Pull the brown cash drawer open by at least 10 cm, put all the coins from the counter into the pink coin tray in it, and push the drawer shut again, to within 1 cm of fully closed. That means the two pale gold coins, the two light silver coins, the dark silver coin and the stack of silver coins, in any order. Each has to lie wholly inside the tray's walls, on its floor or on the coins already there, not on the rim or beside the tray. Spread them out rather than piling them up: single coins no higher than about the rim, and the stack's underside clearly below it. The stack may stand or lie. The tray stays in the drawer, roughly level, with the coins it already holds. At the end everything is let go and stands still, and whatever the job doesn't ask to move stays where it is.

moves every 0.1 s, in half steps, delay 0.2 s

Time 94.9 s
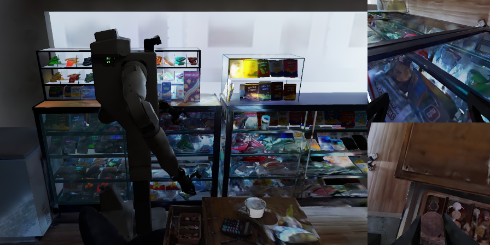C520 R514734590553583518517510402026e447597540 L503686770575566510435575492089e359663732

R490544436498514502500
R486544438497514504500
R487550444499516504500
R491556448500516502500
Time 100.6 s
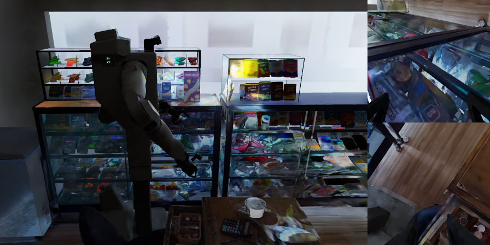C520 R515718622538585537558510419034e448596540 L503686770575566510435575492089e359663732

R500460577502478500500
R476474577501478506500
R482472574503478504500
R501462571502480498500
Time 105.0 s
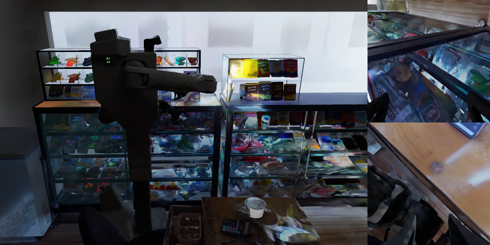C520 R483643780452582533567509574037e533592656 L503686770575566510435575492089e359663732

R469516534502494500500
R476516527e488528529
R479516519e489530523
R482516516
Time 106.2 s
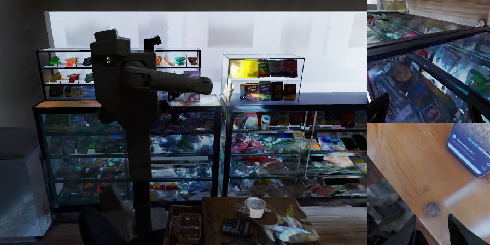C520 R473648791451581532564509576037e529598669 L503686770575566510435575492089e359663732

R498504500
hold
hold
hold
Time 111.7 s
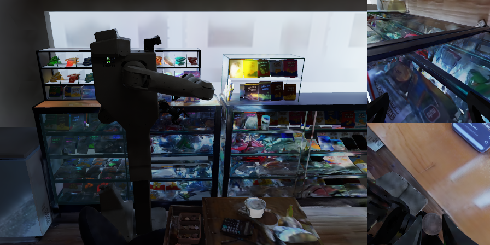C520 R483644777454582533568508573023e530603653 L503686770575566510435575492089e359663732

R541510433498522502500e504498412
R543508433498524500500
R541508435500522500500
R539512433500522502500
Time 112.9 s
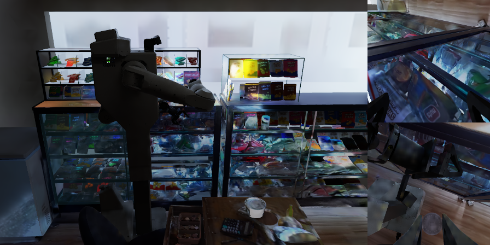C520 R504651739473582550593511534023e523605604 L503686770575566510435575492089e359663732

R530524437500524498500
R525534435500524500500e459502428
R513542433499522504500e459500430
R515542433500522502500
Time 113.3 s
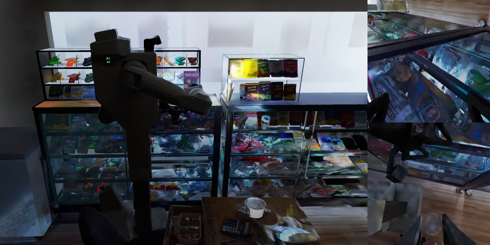C520 R510654729482582554598508520023e517605592 L503686770575566510435575492089e359663732

R522538436500524500500
R516542438500524502500
R511546435498524502500
R509544435500526502500
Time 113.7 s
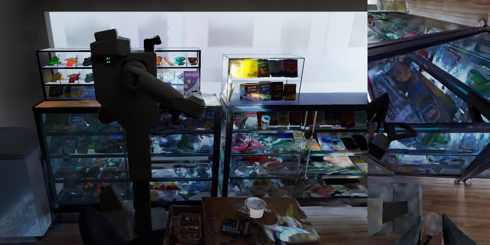C520 R514664715491583555600509503023e506606578 L503686770575566510435575492089e359663732

R509542435500526502500
R507544434500526502500
R505546434500526502500
R502544436500524502500
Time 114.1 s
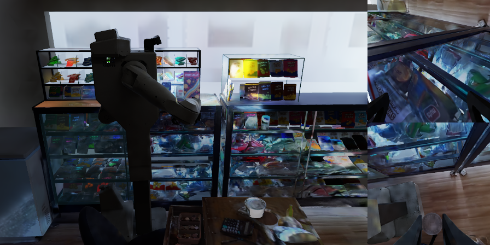C520 R516672702501583556598509485023e495608568 L503686770575566510435575492089e359663732

R501546434498524502500
R499546433498524502500
R496546435500522502500
R495544433500522502500e436504461
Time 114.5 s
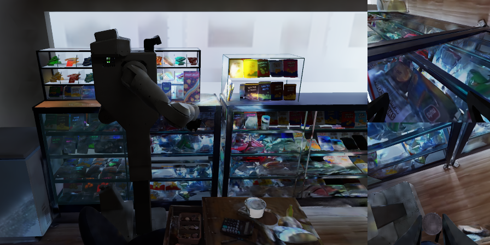C520 R518679690510583555595509469023e485608559 L503686770575566510435575492089e359663732

R495546433498522502500e436504463
R487552430497522504500
R487552430498522502500
R493548430498522500500
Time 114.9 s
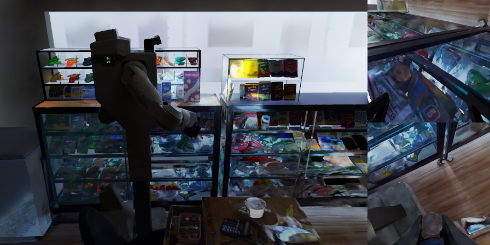C520 R517687678517583553589510455023e474607553 L503686770575566510435575492089e359663732

R495544433500520502500
R489548432499520504500
R489548430498520502500e450492479
R489548432498520502500e452494482
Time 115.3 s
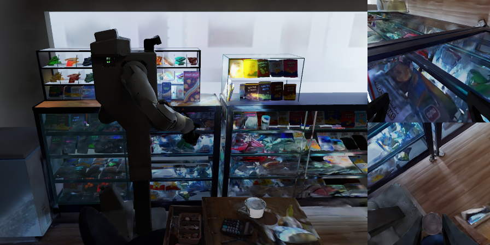C520 R516694666524583550582510444023e466605548 L503686770575566510435575492089e359663732

R481554429498520502500
R480556423496520501500
R484550425496518501500
R487546432498520502500
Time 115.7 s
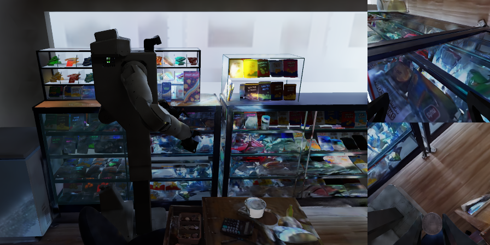C520 R515702656530583547575510434023e459603545 L503686770575566510435575492089e359663732

R487546432498522502500
R485546431498522502500
R483546431498522502500
R485548431498522502500
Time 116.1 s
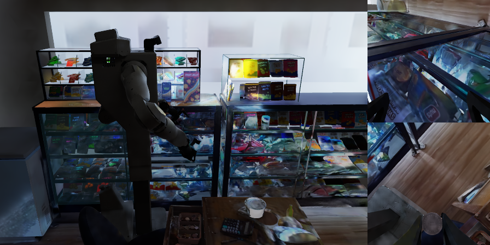C520 R514710643536583542565510424023e454600543 L503686770575566510435575492089e359663732

R485546433498522502500
R485546433498522502500
R485546431498522502500
R485546431498522502500
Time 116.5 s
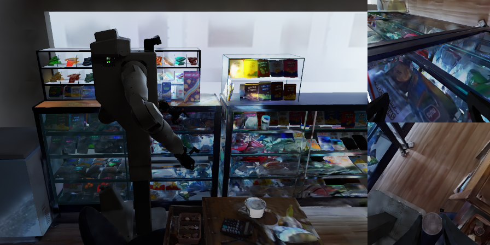C520 R512719630543583535551510414023e451599542 L503686770575566510435575492089e359663732

R483546431498522502500
R483546433498520502500
R483546431498520502500e482508498
R483544433498522500500e482510500
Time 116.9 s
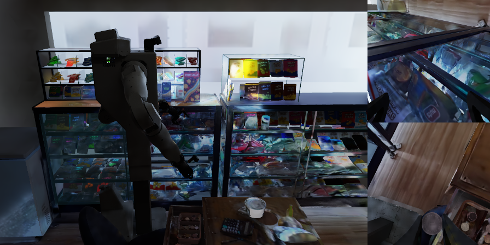C520 R510726619547584529539510408023e449599541 L503686770575566510435575492089e359663732

R475552426498526502500
R470558421497526504500
R476556424497522504500
R480548439500520502500
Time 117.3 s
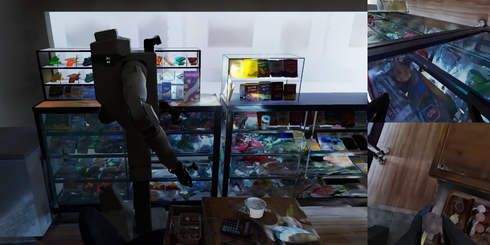C520 R509734604551584520523509403023e447600541 L503686770575566510435575492089e359663732

R485546446500520500500
R487552448498522500500
R486558450498522502500
R484560454500522502500
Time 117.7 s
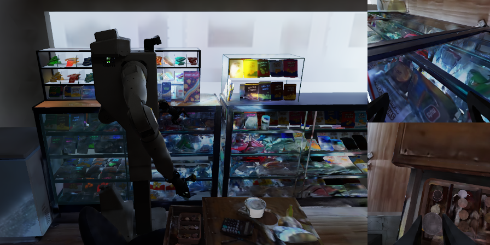C520 R507742592554584511508508401023e447603542 L503686770575566510435575492089e359663732

R487564462500516502500
R488570466500508502500
R491572473500504502500e491556521
R494574481e491562523
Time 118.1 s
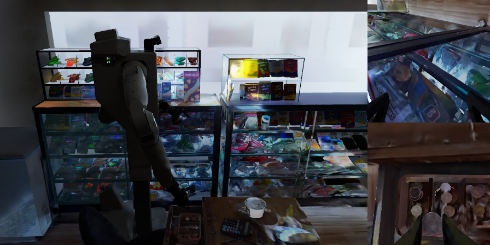C520 R506754583554584505496508400023e447611545 L503686770575566510435575492089e359663732

R486578484
R483572490
R492552499
R494532501
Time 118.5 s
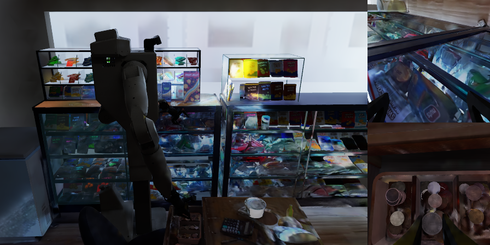C520 R507768578554584504495508400023e447620549 L503686770575566510435575492089e359663732

R494526499
R494526499
R495526495
R494524503
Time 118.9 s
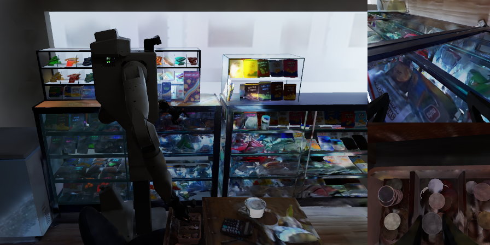C520 R507772578554584504495508400023e447625551 L503686770575566510435575492089e359663732

R493522505
R494520501
R492520501
R492520499
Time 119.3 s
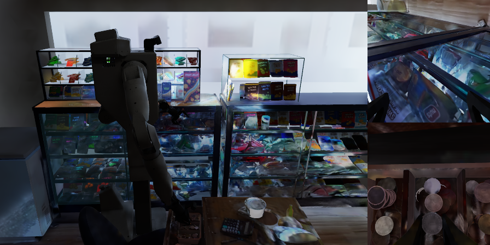C520 R508775578554584504495508400023e447628553 L503686770575566510435575492089e359663732

R492514503502500500514
R491508505502500500510
R492506501500500502506
R494504499
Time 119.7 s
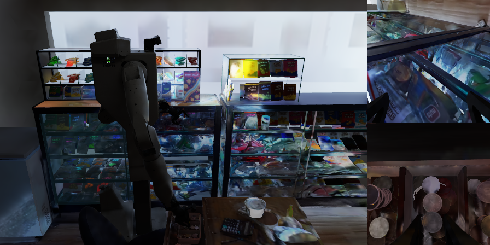C520 R507777578554584505496509400033e447630554 L503686770575566510435575492089e359663732

R496504501
R496502501
R498502502
hold
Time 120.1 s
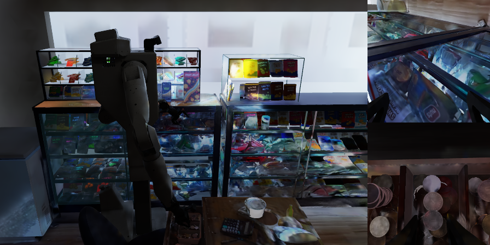C520 R507777578554584505496509400033e447630554 L503686770575566510435575492089e359663732

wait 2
R500484498
R499468496
R499452496
R502444484
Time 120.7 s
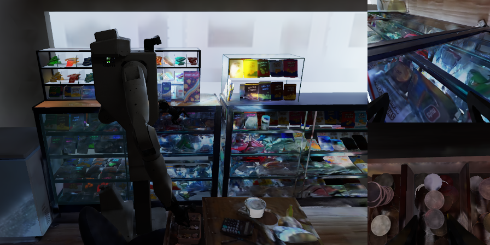C520 R506776580553584506496510401033e447627553 L503686770575566510435575492089e359663732

R504420486
R501398496
R505386521500496498500
R513384536501490496500
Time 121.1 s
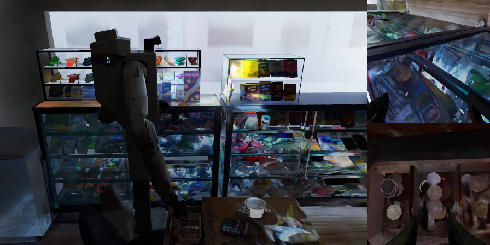C520 R503763579552585505495509401033e446617547 L503686770575566510435575492089e359663732

R517400569503484494500
R521416589505480495500
R523426604507476495495
R522426606507476495495
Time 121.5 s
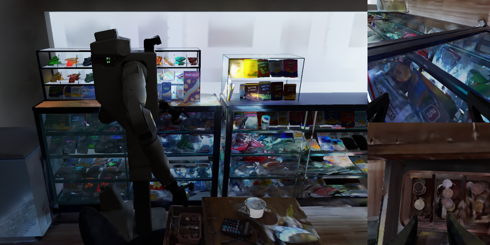C520 R505742593553584512507510401032e445603542 L503686770575566510435575492089e359663732

R523426602505478493500
R523426598505478493500e496492497
R523428602505478495500e498498500
R514428609505476495500
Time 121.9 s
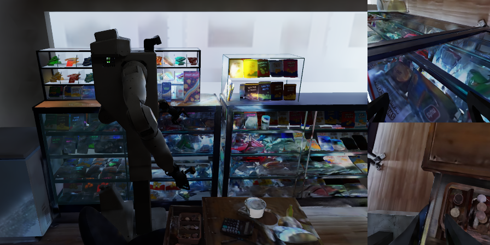C520 R511728614554581524522514403028e446601541 L503686770575566510435575492089e359663732

R498434611506476499495
R500438605504478499495
R516430605505478495500
R526424612507476493500
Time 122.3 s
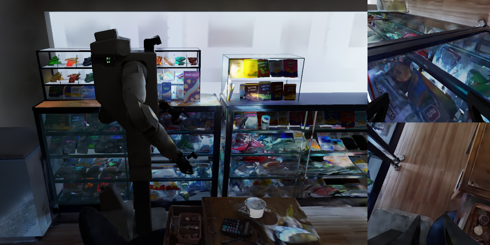C520 R510718631550580533536516408023e447602542 L503686770575566510435575492089e359663732

R526424612507478493500
R520428610507480493500
R518428611507478493500
R518426611505478495500
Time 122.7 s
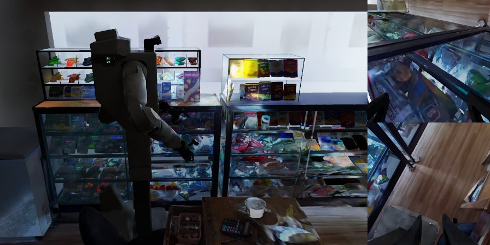C520 R514703655546577545551518416023e452608545 L503686770575566510435575492089e359663732

R518424611505480495495e526558530
R515422613507480493495e528564536
R503430613509478495495
R487442611506476499500
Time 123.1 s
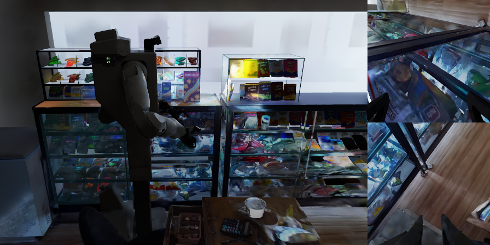C520 R521687674545572552562516423018e457616550 L503686770575566510435575492089e359663732

R501430613507476495500
R507420616507476493500
R507418614509476493500
R501420613509476493500e557558572
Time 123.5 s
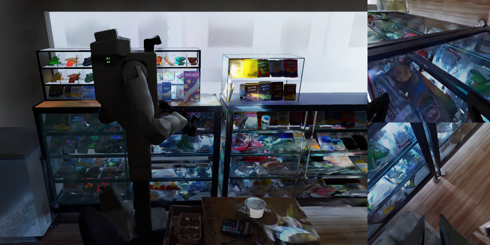C520 R517678694535572560574518436016e465628559 L503686770575566510435575492089e359663732

R498422611507476493495e563550577
R491422614509474495495
R491420614509474493495
R489422612507474493500
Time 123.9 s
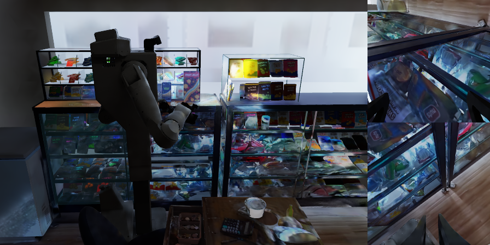C520 R516662718526567570586517451011e479638575 L503686770575566510435575492089e359663732

R486428605507476495500e592500587
R486430603507478495500e594484585
R492438592505480495500e589476578
R497448586505482493500e579474575
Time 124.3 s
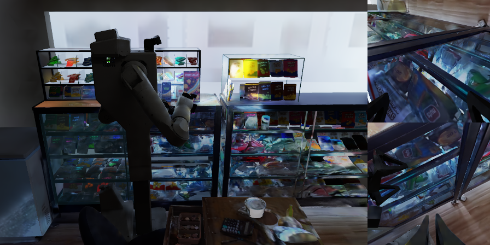C520 R513652734517564575592517464008e492640589 L503686770575566510435575492089e359663732

R494454580505484493500
R488470573503486496500
R488478573503486496500e556470564
R482482574504484497500e561458560
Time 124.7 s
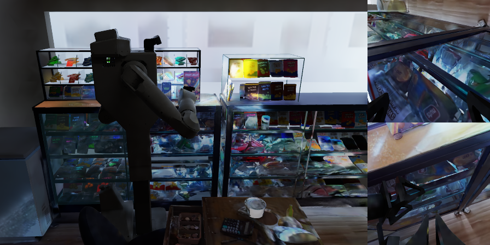C520 R512644751511562578596514475008e506635604 L503686770575566510435575492089e359663732

R486482577504484497500e560454564
R498478578505486493500
R490484577505486495500
R484496577504486497500e539468570
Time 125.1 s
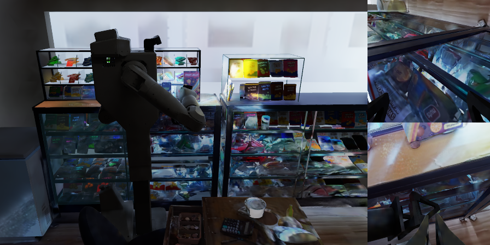C520 R509643764504560580598514485008e513631615 L503686770575566510435575492089e359663732

R482504576503486496500e537464569
R488502573501486494500
R496490576505490495495
R495500572504492497495
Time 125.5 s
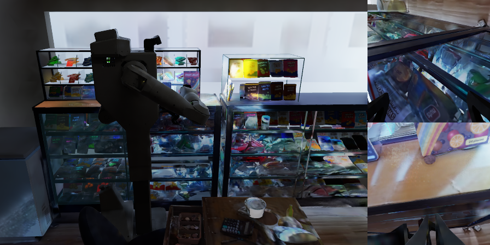C520 R504646778496560580599513495008e519628628 L503686770575566510435575492089e359663732

R492506561502492498500e517478559
R492510547500494498500e516474545
R501502536
R502500531
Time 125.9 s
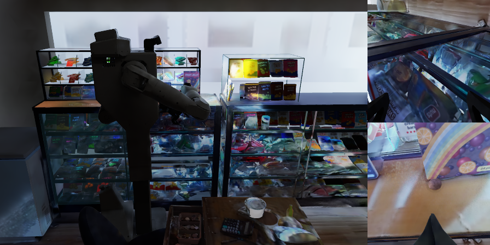C520 R503648790494559581599511500000e522626639 L503686770575566510435575492089e359663732

R501502526
R499504520
R500504518e506488515
R500502516e506488515
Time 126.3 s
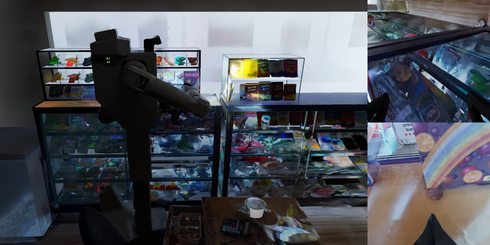C520 R504648796494558581599511500000e523624644 L503686770575566510435575492089e359663732

R502500514
R500500514
R500500512
R501500508
